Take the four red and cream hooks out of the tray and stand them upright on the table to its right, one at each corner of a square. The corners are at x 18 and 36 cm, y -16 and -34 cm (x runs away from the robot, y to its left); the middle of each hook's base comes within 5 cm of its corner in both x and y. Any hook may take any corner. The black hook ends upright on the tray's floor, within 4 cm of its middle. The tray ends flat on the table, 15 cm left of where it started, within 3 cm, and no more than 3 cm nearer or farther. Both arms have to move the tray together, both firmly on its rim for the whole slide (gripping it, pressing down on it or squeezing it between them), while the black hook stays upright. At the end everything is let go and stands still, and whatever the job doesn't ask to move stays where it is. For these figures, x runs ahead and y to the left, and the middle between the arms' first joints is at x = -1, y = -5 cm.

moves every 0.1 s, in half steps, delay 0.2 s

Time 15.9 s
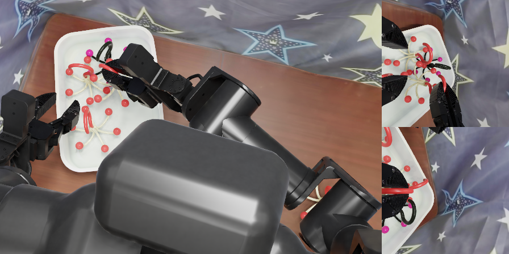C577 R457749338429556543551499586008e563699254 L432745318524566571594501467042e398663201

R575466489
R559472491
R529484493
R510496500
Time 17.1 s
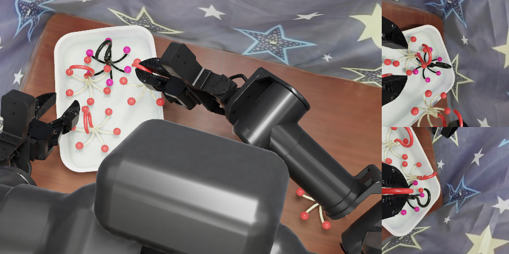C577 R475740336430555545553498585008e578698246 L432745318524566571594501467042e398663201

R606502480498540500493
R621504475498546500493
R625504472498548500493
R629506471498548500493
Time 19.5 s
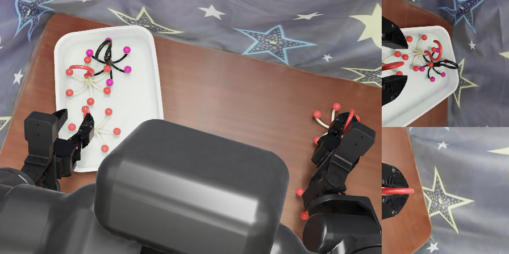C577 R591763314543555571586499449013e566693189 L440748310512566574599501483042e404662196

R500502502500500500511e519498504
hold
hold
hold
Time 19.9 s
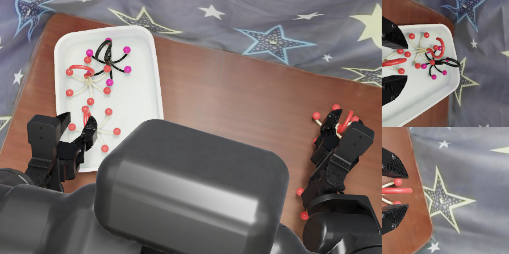C577 R591763315543555571586499448041e568693190 L440748310512566574599501483042e404662196

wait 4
R497482495 L501520506
R494464491 L502540510
R493444485 L503552516
R494432483 L504554518e491540533
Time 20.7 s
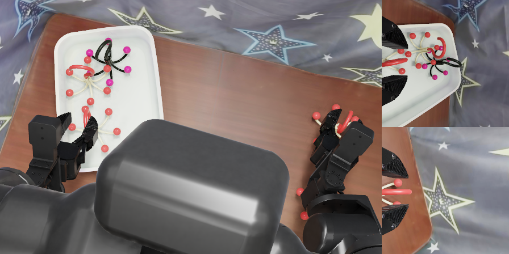C577 R590760314543555571586499449041e568692188 L440752310512566574599501483042e403665198

R493438485 L504546518e487532534
R493450487 L503536514
R498474492e514488491 L504520509500502500460
R501492496e514494497 L503506505500502500460
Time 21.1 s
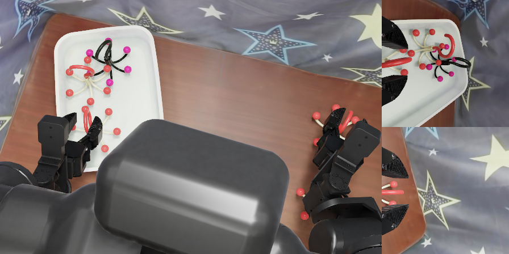C577 R588748311543555571586499449041e570689184 L441762313512566574599501483042e403670202

L501500504500500500469
L500500502500500500489
L500500502500500500492
L500500502500500500492
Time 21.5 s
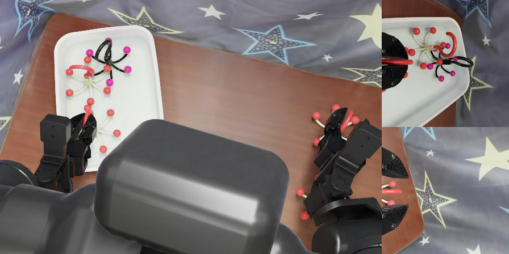C577 R588747311543555571586499449041e571688183 L441762313512566574599501483008e403671203

L500500502500500500492
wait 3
L500476500
L500450500
L511430495502506502492
L525424490500512502492
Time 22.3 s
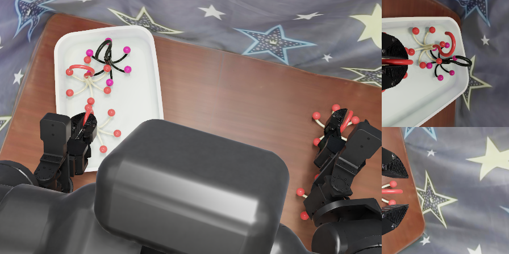C577 R588747311543555571586499449041e571688183 L441758313513567573599500483008e402669203

L555436480500524500492
L580448472502534500492
L594466463500538500492
L598470462498538500492
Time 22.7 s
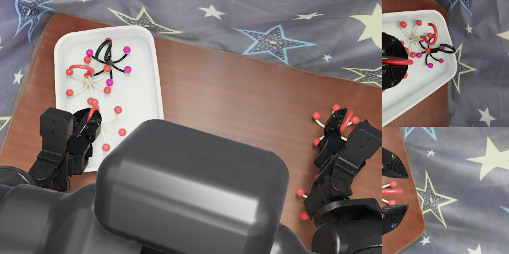C577 R588747311543555571586499449041e571688183 L451745310524566571594501467008e396664204

L612480459498542498492
L624484460502546498492
L630492457502548498492
L632494456500548498493
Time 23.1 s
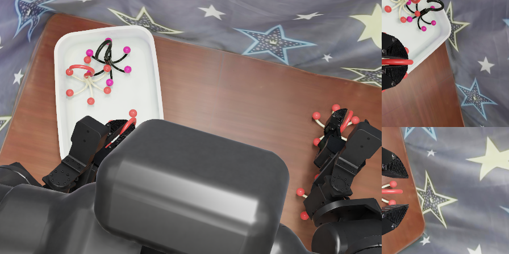C577 R588747311543555571586499449041e571688183 L473741302543567560580502440008e390666213

L632492458502548498492
L633490460503548497492
L630494459502548498492
L630494459502548498492
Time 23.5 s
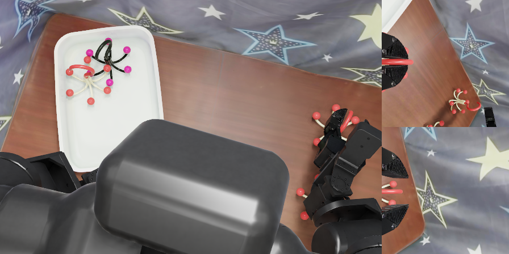C577 R588747311543555571586499449041e571688183 L500741292562567541555501416008e391680229

L631500461502552498492
L628510459502554498492
L601540473504540499492
L576566481504526499492
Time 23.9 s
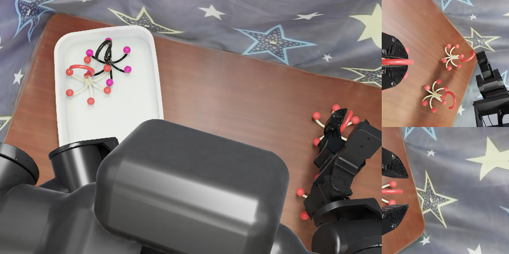C577 R588747311543555571586499449041e571688183 L526743283573567515521499402008e403694247

L540582485500514502492
L519580492
L503564497
L500546498
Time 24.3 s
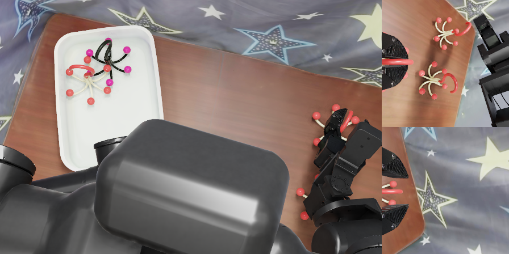C577 R588747311543555571586499449041e571688183 L536757280575566507509501400008e411699256

L500524500502500500534e504502489
L500510498500500500534e504502489
L501502496498498500528
L498502500500498500512
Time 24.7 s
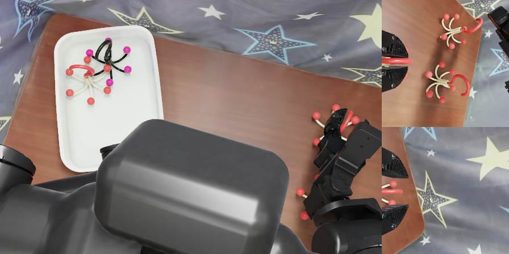C577 R588747311543555571586499449041e571688183 L537763280575566507508501400030e412700255

hold
hold
hold
hold
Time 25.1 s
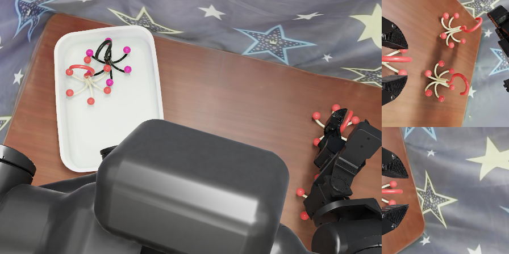C577 R588747311543555571586499449041e571688183 L537763280575566507509501400042e412700254

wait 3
L498476498
L494452499
L475422510500502500500
L453408521
L425438548501504504500
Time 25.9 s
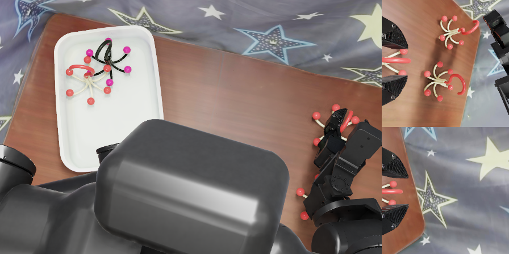C577 R588747311543555571586499449041e571688183 L533755280574567507509501400042e408697256

L402474565501506506500
L388496578502506510500
L390496578502506510500
L390498576502506510500
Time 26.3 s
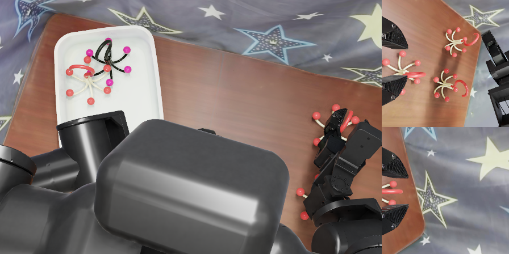C577 R588747311543555571586499449041e571688183 L515747291571570503504501400042e395688261

L390500576502506508500
L388502576502506510500e447430512
L386504577502506510500e456434512
L387502574502506510500
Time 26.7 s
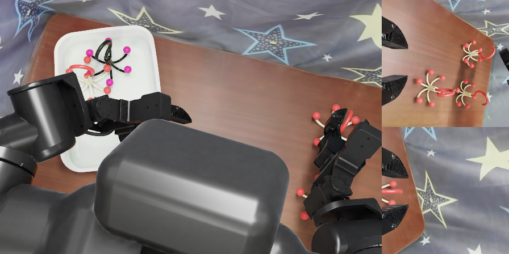C577 R588747311543555571586499449041e571688183 L492747306567575500498501400042e382674266

L384504575500504510500
L387502574500506510500
L386504575500506510500
L387502574500504510500
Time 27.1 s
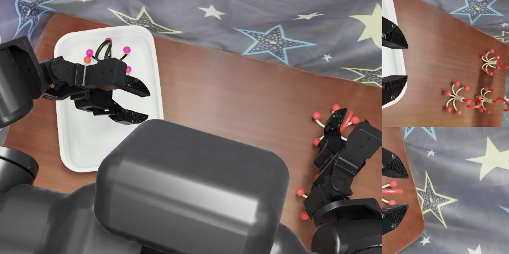C577 R588747311543555571586499449041e571688183 L469747321562579497493502400042e375661270

L388502576500504510500
L394500575502506508500e502500508
L396500575502504508500
L421498561501502506500
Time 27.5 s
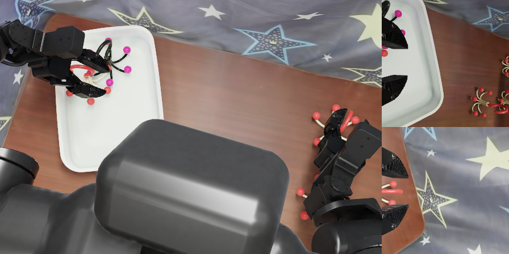C577 R588747311543555571586499449041e571688183 L447748335556583493487500401042e374655273

L443498548503502505500
L474500522
L495500505
L504500499
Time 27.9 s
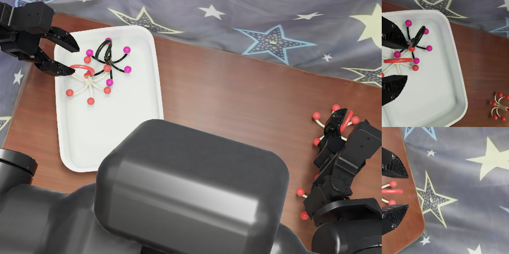C577 R588747311543555571586499449041e571688183 L433748344552585494486501401042e375657274

L504500499
L503500497
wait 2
L506520499
L510542500
L512556497
L512558499
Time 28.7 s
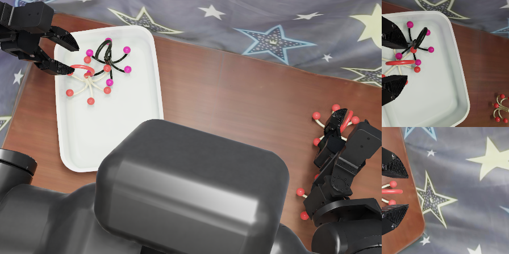C577 R588747311543555571586499449041e571688183 L435752344553585493485501401042e376661275

L511548502
L508538500
L503518503500498500460
L500506502500498500460
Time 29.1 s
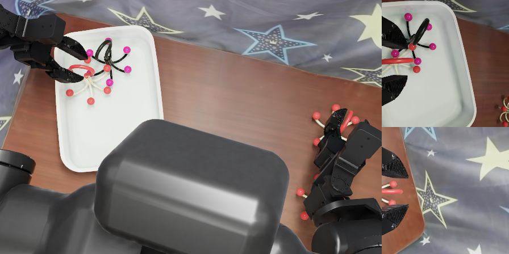C577 R588747311543555571586499449041e571688183 L437762344553585493485501401042e380668275

L499500504500500500469
L498500502500500500488
L498500502500500500492
L500500502500500500492
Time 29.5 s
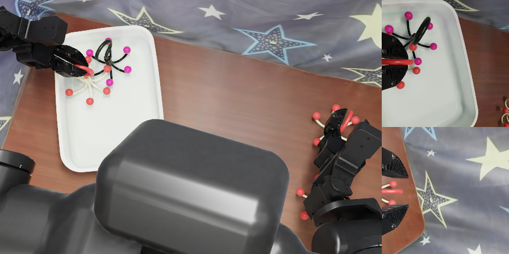C577 R588747311543555571586499449041e571688183 L437763344553585493486501401008e381669275

L500500500500500500492
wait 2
L500480500
L500460500
L498444502
L498442498
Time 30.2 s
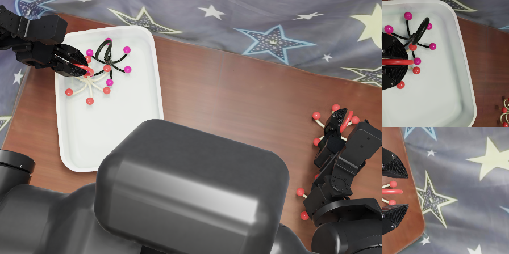C577 R588747311543555571586499449041e571688183 L437759344553585493486501401008e379666275

L494448473
L491456449
L485462421
L485468413
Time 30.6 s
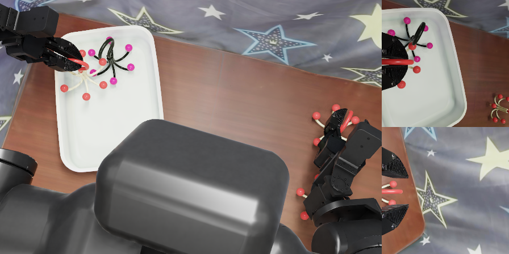C577 R588747311543555571586499449041e571688183 L436748340553584494487502401008e375651276

L487486433497504503492
L483496434493504506492
L488488437
L493484467
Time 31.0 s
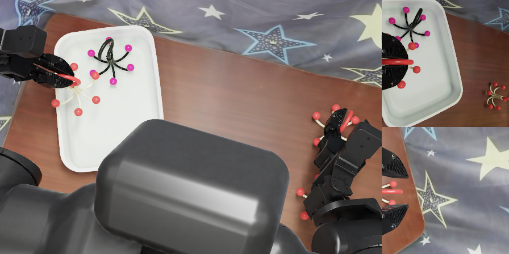C577 R588747311543555571586499449041e571688183 L434743327553584494487501401008e373624284

L495496489
hold
hold
hold
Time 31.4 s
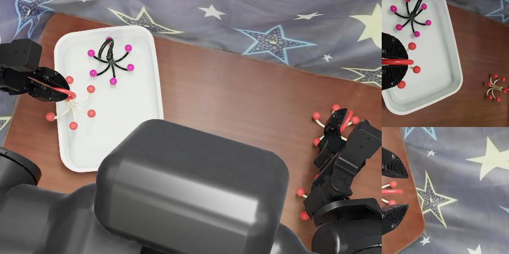C577 R588747311543555571586499449041e571688183 L433741323553585493486501401008e375618285

L525498501
L547498500
L584498500
L606498499
L611494500
L578494501
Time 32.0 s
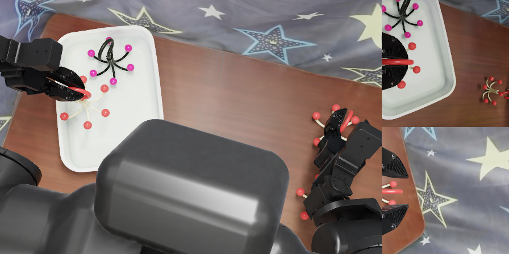C577 R588747311543555571586499449041e571688183 L447742323552585493487500401008e375622287

L590498498e548476588
L615502493e578466620
L628504488498506500492
L625504489
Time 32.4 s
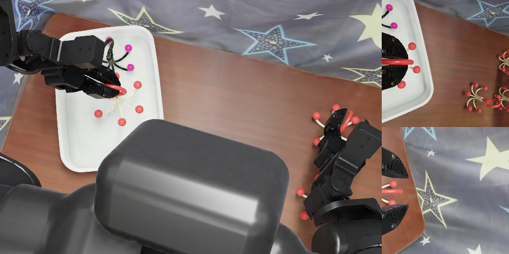C577 R588747311543555571586499449041e571688183 L467740325553585495488502401008e382626297

L625502491
L626502494
L626502494
L626502496
